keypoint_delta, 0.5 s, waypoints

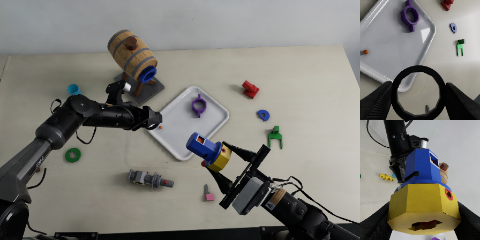R 89 575 186, -75 8 66, 55 -48 68, 62. L -86 661 327, 66 70 27, 75 -63 -20, 59. Camera 857, 0 90 44, 100 0 0

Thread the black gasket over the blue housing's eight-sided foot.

R500500500507494508493506492 L520450469517456482562465467
